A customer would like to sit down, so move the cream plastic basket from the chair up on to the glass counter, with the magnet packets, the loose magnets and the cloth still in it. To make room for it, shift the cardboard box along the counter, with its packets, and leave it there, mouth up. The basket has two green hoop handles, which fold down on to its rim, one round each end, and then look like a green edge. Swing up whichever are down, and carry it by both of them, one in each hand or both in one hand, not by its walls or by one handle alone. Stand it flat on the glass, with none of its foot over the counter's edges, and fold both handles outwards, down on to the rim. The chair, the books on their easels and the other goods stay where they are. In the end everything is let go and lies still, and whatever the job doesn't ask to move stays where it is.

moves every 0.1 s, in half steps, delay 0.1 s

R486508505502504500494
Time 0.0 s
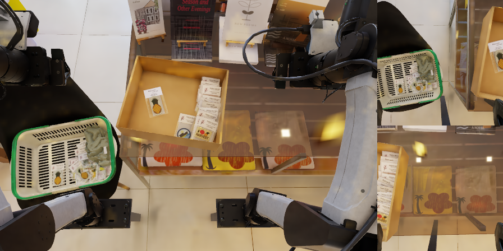C569 R564616327499589545600500501098 L425614324499588547600498505098

R475518510506510500494
R459534511504512500489
R453540511506514500492
R453540515506516500489
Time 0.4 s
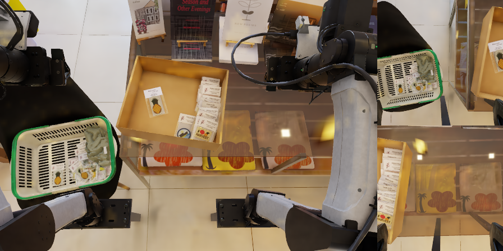C569 R558621327499590543600501500087 L425614324499588547600498505098

R453544517506518500493
R453544519506520500489
R453544519508520499492
R455544519508520499489
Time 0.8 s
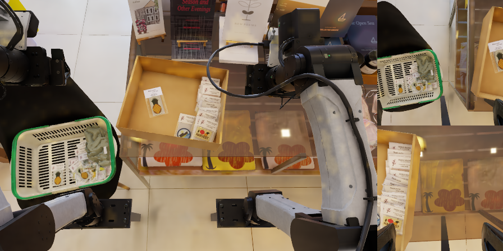C569 R547633329501592540600501496072 L425614324499588547600498505098

R455544519508520499493
R459542517506520498489
R463540517506518498492
R471536516504516498500
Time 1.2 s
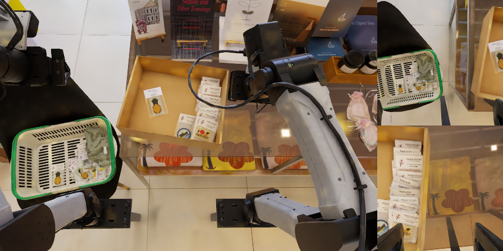C569 R540639329502591541600501492060 L425614324499588547600498505098

R483526513504512498500
R487520511504510498493
R489518509502510498493
R486520505500508496500
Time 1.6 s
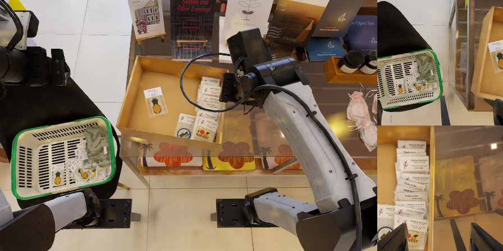C569 R536644331504591541599501488053 L425614324499588547600498505098

R488522505500506496500
R490520503500506496500
R492518503500506496500
R490518505500506496500
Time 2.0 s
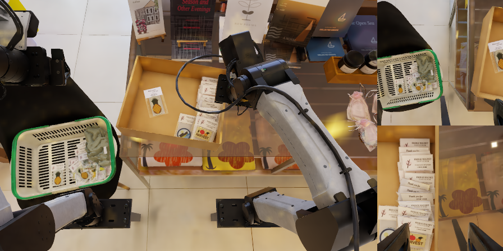C569 R534646331504591541599502487051 L425614324499588547600498505098

R492518505500506496500
R496514502500504496500
R500510502500504496500
R502506502502504494500
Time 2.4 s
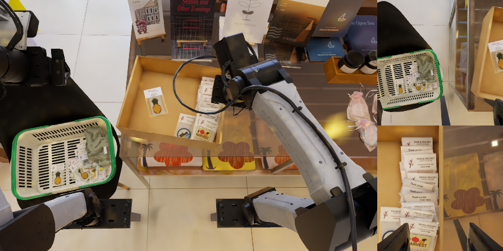C569 R532648331504591540599502486051 L425614324499588547600498505098

R504506500500502494500
R504506500
R504506500
R504506500
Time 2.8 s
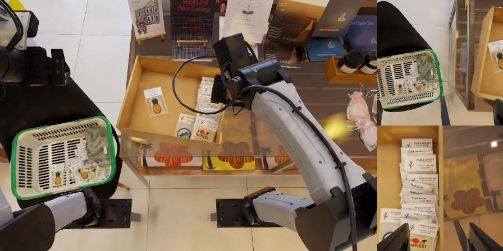C569 R532648332505591541599501485051 L425614324499588547600498505098

R502504498
hold
hold
hold
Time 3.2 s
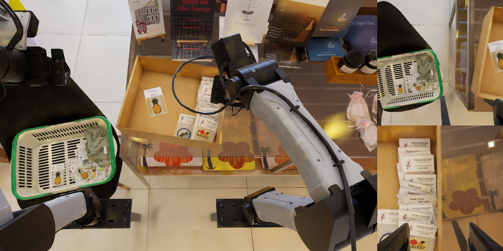C569 R532648332507591541599500485051 L425614324499588547600498505098

hold
R500516504502500502500 L502524496
R499532512504500502500 L501546492498498500500
R499552516 L503570486496496500494
R500556522506500504500 L503566488500496502494
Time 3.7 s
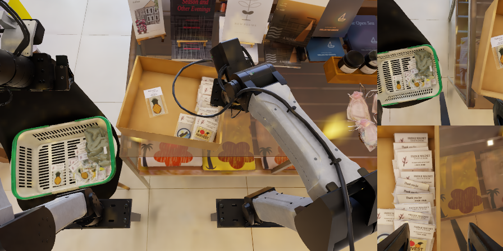C569 R532653331507592539599499485051 L426621323500590543600497505097

R500562522508500503495 L501562490506494502493
R498562522508500503495 L502558496508494503500
R497558520508500503500 L502560498508494503495
R498552522508500503500 L502560500508494503500
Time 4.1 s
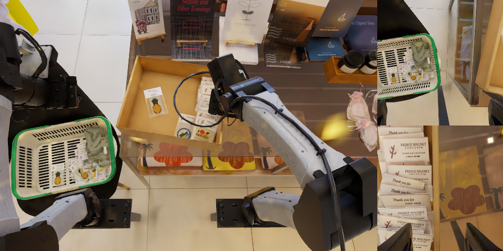C569 R533665330508592538599498485047 L426635319500592539600497507089

R499542518508500503500 L502562500506494504495
R499536514506500504500 L502564500506494504500
R499518514506500504500 L500564500506496504495
R499504516506500504500 L500566498506494504500
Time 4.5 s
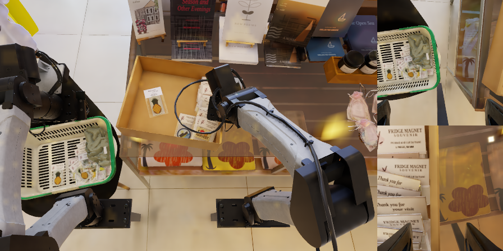C569 R533673330508592538599498485047 L427648317500593536600497509083

R499496516506500504460 L500566500506494504495
R501494512506500504460 L500566500504494504500
R523488510504496502481 L500566500504494504494
R545482511506492502500 L500566502504494504500
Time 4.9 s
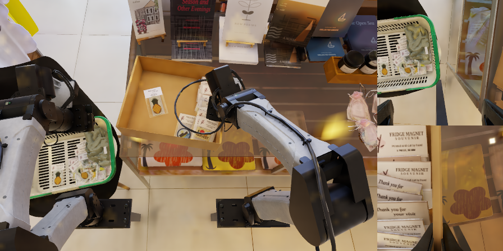C569 R532674331507592540599499484007 L428662314499595532599497511077

R571484509504490502500 L500570500504494504495
R588486504504490500500 L500572502504494504500
R590488504504488498505 L500574502502494504495
R586490502504484496500 L500576502502494502500
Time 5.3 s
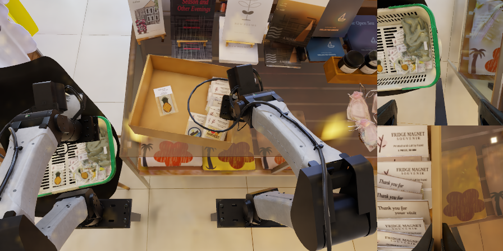C569 R543674332505592539599501484006 L429675311498595530599498513071

R584490500504482496500 L500578504502494502495
R586494498502482496500 L500578504502494502500
R588494498502484494500 L500578504502494504494
R586496498502482496500 L500578502502494504500
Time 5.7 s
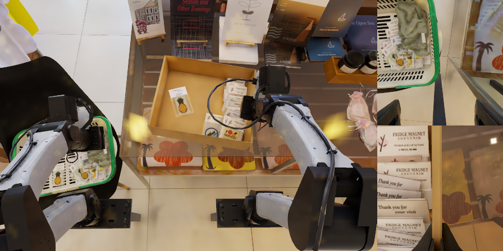C569 R559674332503592540599502486006 L430691308498597525599498515064

R586498498500482496500 L500578502502494504495
R584500500500482496500 L498578502502494504500
R586502500498482496500 L498576504504494504495
R588502500498484496500 L498574506506494504500
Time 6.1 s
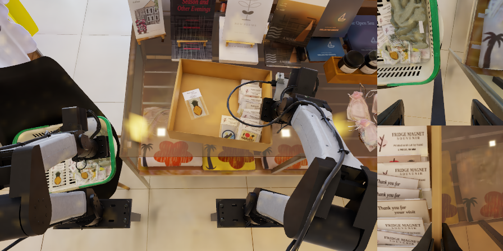C569 R571674332502591540599503489006 L431704305498598521599498517059

R590502498498486496500 L500574506506494504495
R590504496496486498500 L499574508506494504500
R590506494496486498500 L499576508506494504495
R590506492494486498500 L499576508506494504500
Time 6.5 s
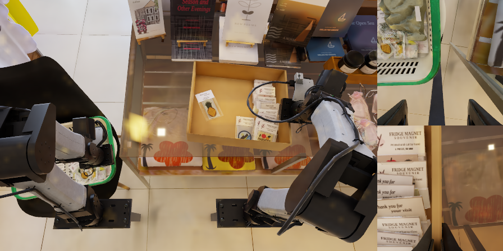C569 R586674333500591542600503493006 L432720301498599515598499519052

R587508488494488498500 L499574512508496503494
R587508486492488501500 L499570516510496503500
R587508486492488501500 L496542524512496505500
R589510484492490501500 L494516534514496505500
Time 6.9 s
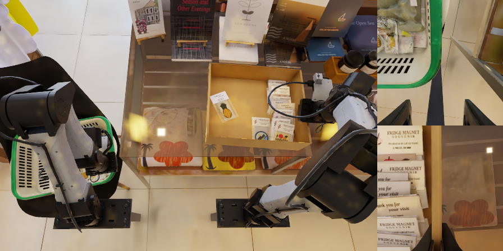C569 R600674333499591542600503496006 L432732297498599512598499520047

R587510482492490503500 L493498541514498505500
R587510482492490503500 L494498527508498503500
R589510482492490503500 L497500512
R591506481492492503500 L498500504
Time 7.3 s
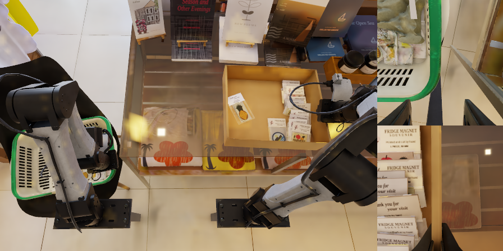C569 R614675334498591542600503499006 L432732302497598518598499521047

R581504482494492500500
R569500483496494500500
R561492486498496498500
R562484492500496496500
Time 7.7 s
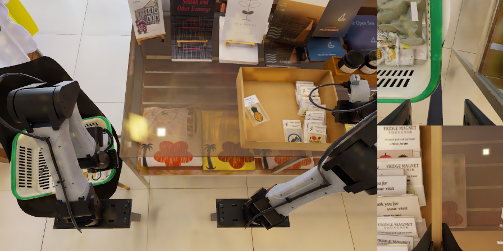C569 R624675333498591542600503500006 L432732302496598519598500521047

R548484493
R532484494
R520484495500496496535
R518484497502496496535
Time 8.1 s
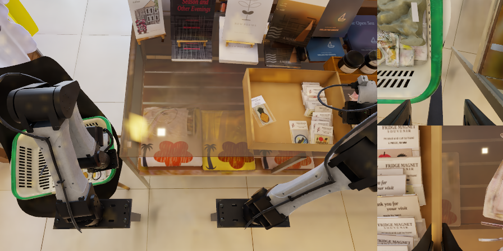C569 R629675332498591541600502500013 L432732302496598519598500522047

R514484499502496498520
R510486501
R506488502
R498496500
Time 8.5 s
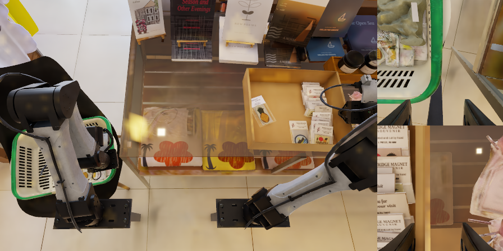C569 R633673332502591541600498500040 L432732302496598519598500522047

R488472495501498508500
R485444491501500508500
R487438493502500506500
R479422493
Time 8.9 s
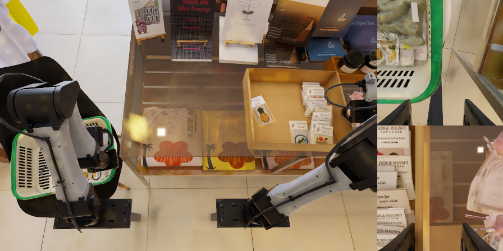C569 R633670332500592540600499501040 L432732302496598519598500522047

R467410490
R463390491508500499500
R468394494510500497500
R453398493512500495500
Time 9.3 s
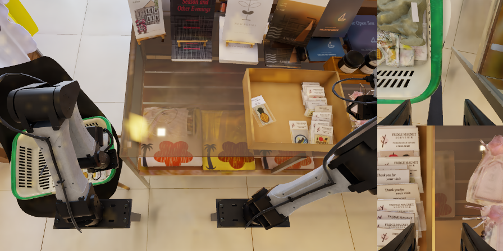C569 R631659330500592539600500501040 L432732302496598519598500522047

R441406492512500497500
R439422492510500499500
R427428489510502501500
R415442490508502505500
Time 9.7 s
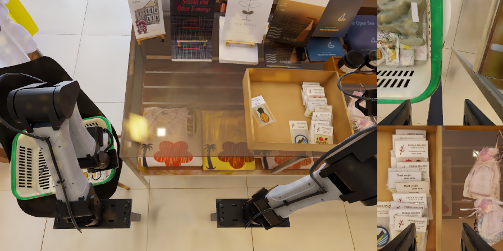C569 R627647328504590543600495501040 L432732302496598519598500522047

R403446487507502508500
R401446485507502510500
R401446483507502510500
R402448481507502510500
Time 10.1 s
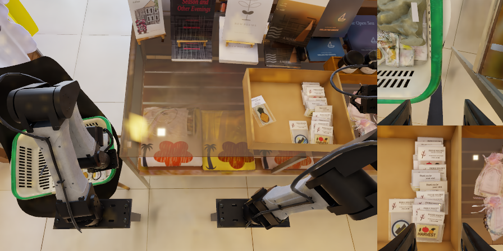C569 R617640326504589545600495501040 L432732302496598519598500522047

R400450481505502510500
R402452479505504510500
R425470485503504510500
R431474485503504510500
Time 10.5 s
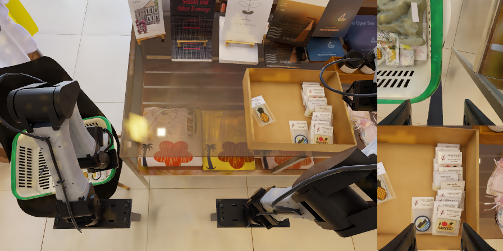C569 R606631324503588547600496502040 L432732302496598519598500522047

R437478487503504510500
R435476487503504508500
R449478488502504506500
R455480489502504504505
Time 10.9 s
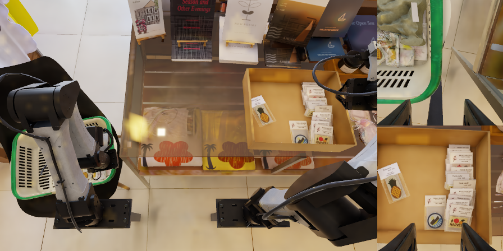C569 R599628323501588547600498502040 L432732302496598519598500522047

R461484491502504504505
R461480493
R463478493
R467476492
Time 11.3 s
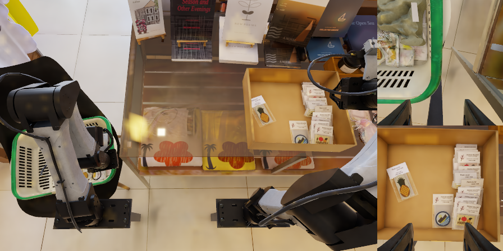C569 R595626322499588547600500502044 L432732302496598519598500522047

R469476492506502500500
R471476492506504498500
R473474494506504498500
R476476496506502498500
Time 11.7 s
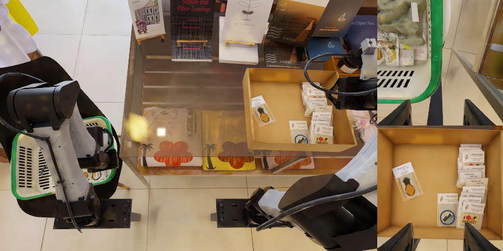C569 R592625321498588547600501502044 L432732302496598519598500522047

R484480495504504498500
R488482497506504498500
R488480499506504496500
R490482499506502496500
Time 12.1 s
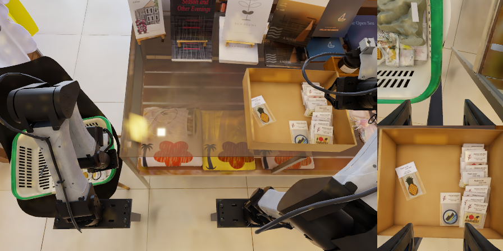C569 R591625321498588547600502502044 L432732302496598519598500522047

R490482499506502496500
R492484499506502496500
R494488498
R498496500
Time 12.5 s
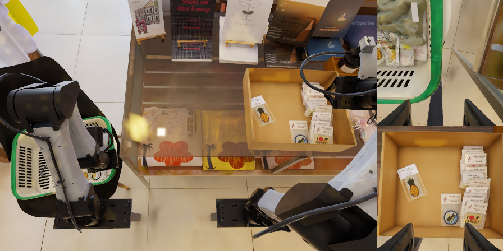C569 R590623321499587549600500501044 L432732302496598519598500522047

hold
R502502502
R502502502
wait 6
L499528490496500500500
L501556480492500499500
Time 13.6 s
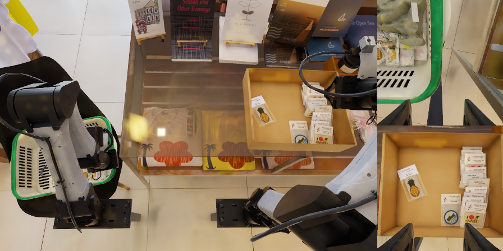C569 R589622320500587549600500501044 L432732302496598518598500522047

L499576484494500498500
L494576504
L492572529510500501500
L490570535512500501500
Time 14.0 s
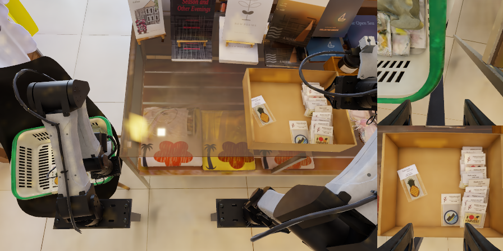C569 R589622320500587549600500501044 L432744298497599511598501522047

L492564531512500501495
L493556521510500501495
L492546525510500501495
L492540531512500501495
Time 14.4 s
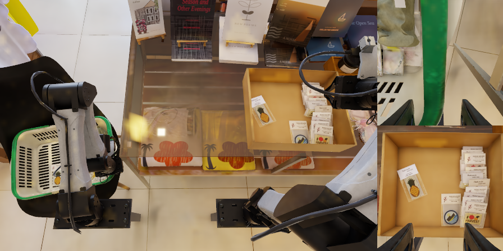C569 R589622320499587549600500501044 L432754302496599515598500522042

L492524525510500501495
L495514512506500502495
L496506500502500500495
L496506498502500500495
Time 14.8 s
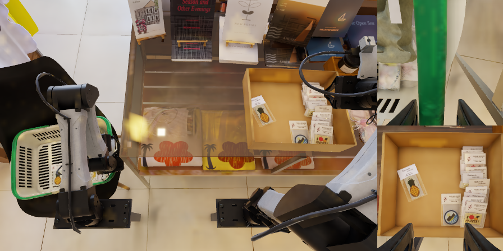C569 R589622320499587549600500501044 L431758305496598519598500522035

L496506498502500500495
L496506498502500500495
L498504498500502500495
L498502500500502500495
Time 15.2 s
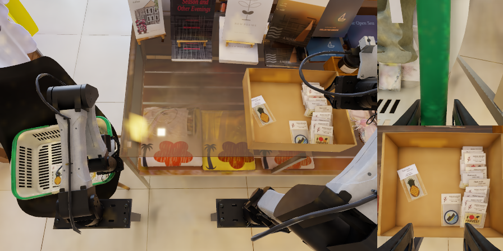C569 R589622320499587549600500501044 L431758305496598519598500522028

L500500502500502500495
L500500500500500500495
L500500498500500500495
L500500498500500500495
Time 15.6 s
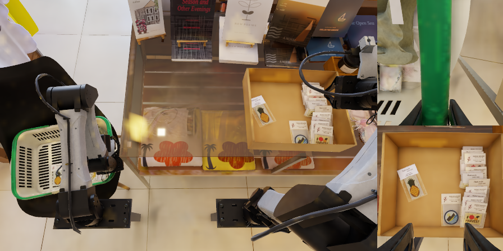C569 R589622320499587549600500501044 L430758305496598519598500521021

L500500498500500500495
L502500498500500500495
L502500498500500500495
L502500498500500500495
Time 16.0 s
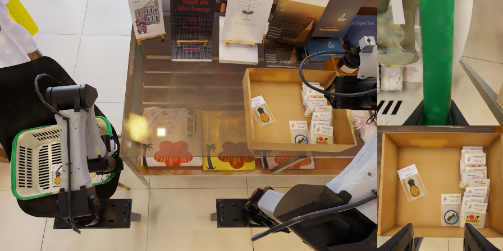C569 R589622320499587549600500501044 L430758305495598519598501521018

L499486508502500500509
L495470518506500500500
L491450519506500502500
L487430519506502502500
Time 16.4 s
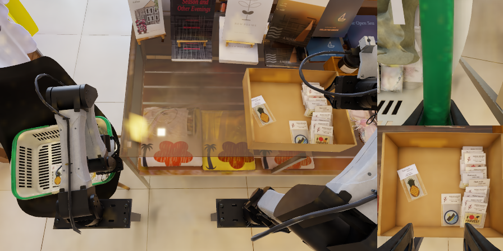C569 R589622320499587549600500501044 L430758305495598519598500521019

L479416514
L472414506
L466416498
L459420493500506504500
